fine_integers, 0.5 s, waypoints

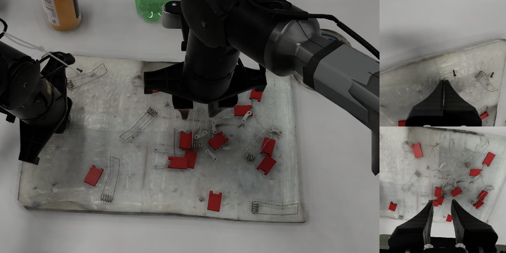R 328 -49 101, 3 4 -100, 7 -100 -4, 28. L 339 143 27, 24 -11 -96, 94 -22 26, 0. Camera -3 4 710, 44 -6 -89, 0 -100 7
32790,-4875,10119,-31025,-1120,-490,2817,33857,14256,2732,22801,17881,1718,0

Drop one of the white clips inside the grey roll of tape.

37600,-5619,6581,-27953,-13103,-450,2932,33264,14770,1444,22971,18122,1480,0
